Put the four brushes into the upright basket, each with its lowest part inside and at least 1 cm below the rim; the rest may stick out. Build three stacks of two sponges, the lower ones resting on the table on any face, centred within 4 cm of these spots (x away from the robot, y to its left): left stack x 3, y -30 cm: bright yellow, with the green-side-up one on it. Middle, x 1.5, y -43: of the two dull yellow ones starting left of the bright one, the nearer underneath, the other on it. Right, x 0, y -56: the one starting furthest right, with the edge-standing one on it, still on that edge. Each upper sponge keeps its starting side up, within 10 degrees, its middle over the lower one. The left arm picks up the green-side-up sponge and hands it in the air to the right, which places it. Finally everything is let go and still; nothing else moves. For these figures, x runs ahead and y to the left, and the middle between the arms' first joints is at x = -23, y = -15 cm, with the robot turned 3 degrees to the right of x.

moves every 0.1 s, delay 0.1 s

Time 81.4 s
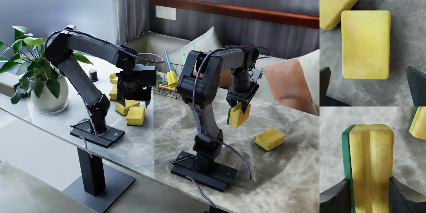C531 R578659497532591526573494431034 L471667528505578562600500492086

R543485497507513497490 L492508504503498503500
R544485497507512497490 L492508504503499503500
R544488496507509497490 L492508504503499503500
R543491498506507497490 L492508504502499503500
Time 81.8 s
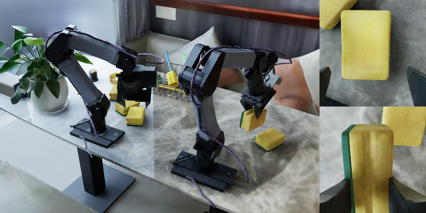C531 R591660492536591520558494419034 L471668528505578562600500492086

R539496498506503497490 L495505503502499502500
R535497501506501497490 L497503503
R526494503506498497490 L498502502
R520495505506497497490
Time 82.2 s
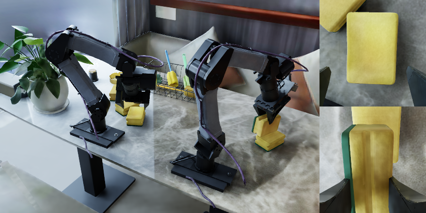C531 R600664488537591517552494415034 L469669529503577564600502493086

R519495507506496496490
R516497507506496496490
R511500506505496498490
R507501505505497499490
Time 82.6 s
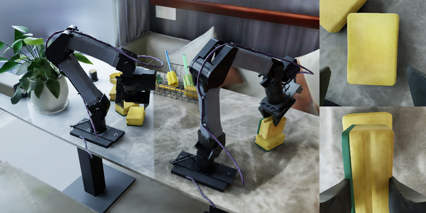C531 R605665489540590519553494415034 L469669529503577564600502493086

R504504504504497500490
R503503504504497500490
R503503504504497500490
R503503504504497500490
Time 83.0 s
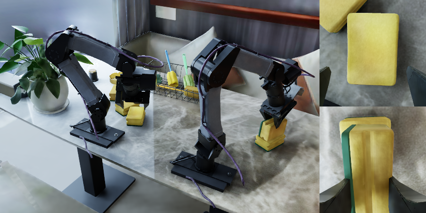C531 R606668489540590519553495415034 L469669529503577564600502493086

R502503504504497500490
R501500504504498500490
R501498504504498500490
R501497504503498500490
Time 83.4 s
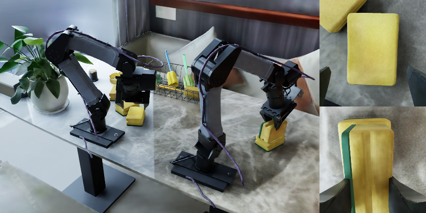C531 R606669489540590520553495416034 L469669529503577564600502493086

R501497505503498500490
R502497505504498500490
R502497505504498500490
R501497504503498500490
R501497504502498499490
R501497503
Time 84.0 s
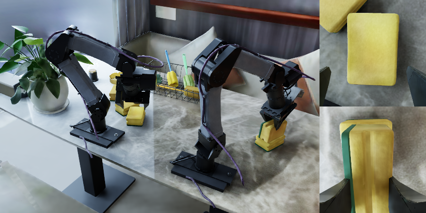C531 R606669489539589522554497416034 L469669529503577564600502493086

R501497502
R501498501
R501498501
R501498500
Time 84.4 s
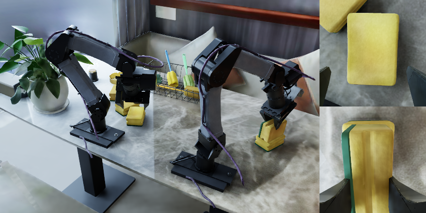C531 R606669490539589523555497417034 L469669529503577564600502493086

R501498500
R501498500
R501498500
R501498500
R501498500
hold
R501498500
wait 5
L502510503
L503518506500502500500
L499516507500502503500
L496515505500502504500
L498514503500502503500
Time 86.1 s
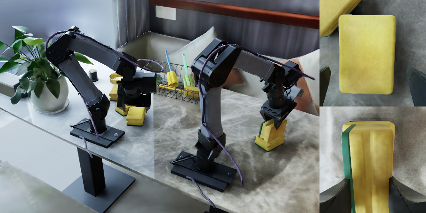C531 R606669490539589523555497417034 L471675530505577564600500492086

L497514502500502503500
L497512502
L497510502
L497509501
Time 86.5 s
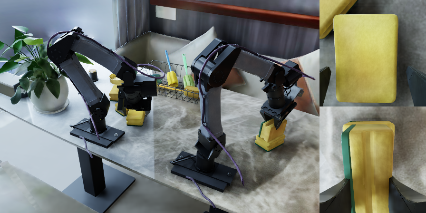C531 R606669490539589523555497417034 L471679530505577564600502490086

L498507501
L498507501
L499508501
L498507501
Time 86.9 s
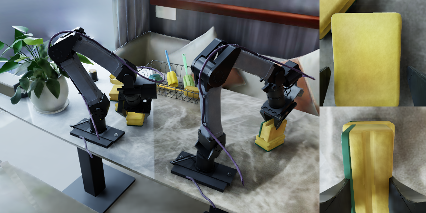C531 R606669490539589523555497417034 L471682530505577564599502490086

L498504501
L499502501
hold
hold
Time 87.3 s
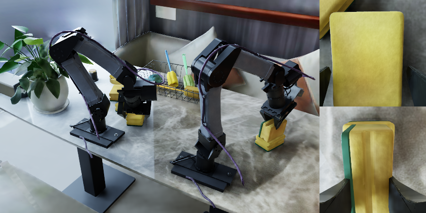C531 R606669490539589523555497417034 L470683530505577564599502490086

L499500501500500500461
L499500501500499500461
L499500501500499500478
L500499501500500500492
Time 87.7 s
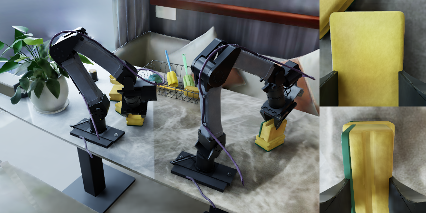C531 R607669490539589523555497417034 L470683530504577564599503490056

L500499501500500500492
L500499500500500500492
hold
hold
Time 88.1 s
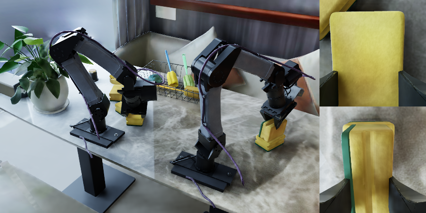C531 R607669490540589523555497417034 L470683530504577564599503490056

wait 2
L502489498
L504479497
L515468492
L527462488500501494490
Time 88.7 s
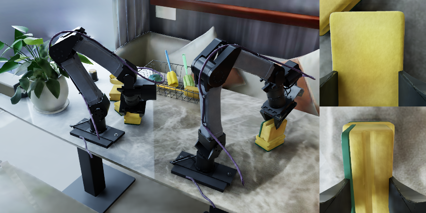C531 R607669490540589523555497417034 L469679530501577564599507490056

L537467487500503494490
L541476488499505495490
L543484491500509497490
L544488492500512498490
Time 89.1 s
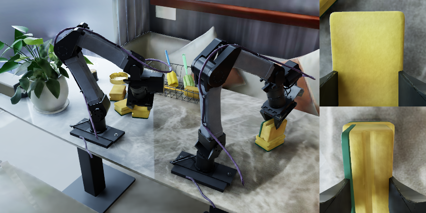C531 R607669490540589523555497417034 L480671527506577563599503486056

L546491493500515500490
L546493494500517501490
L545495495500518501490
L544495495500519502490
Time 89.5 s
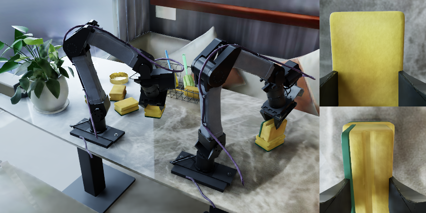C531 R607669490540589523555497417034 L494670525517577561596500472056

L544495497501518502490
L545496498501518502490
L545496498501518502490
L545496498501518503490
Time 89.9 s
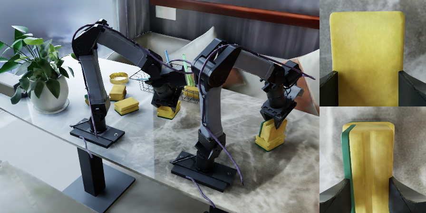C531 R607669490540589523555497417034 L508670525527577557590500456056

L545496498500518502490
L546496498500518502490
L545497497500518501490
L547498496500518501490
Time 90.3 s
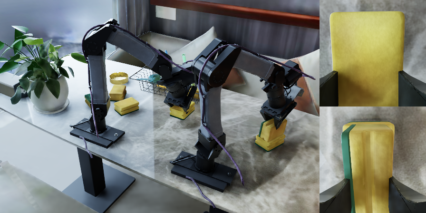C531 R607669490540589523555497417034 L522670525536578552581501442056

L546501496500516501490
L546504497500515501490
L540511497500512501490
L534514498500508500490
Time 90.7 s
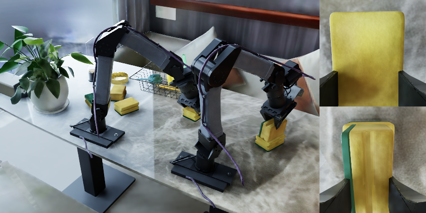C531 R607669490540589523555497417034 L535672524542578546572502431056

L524511498500505500490
L519510499500503499490
L517508500
L516508500
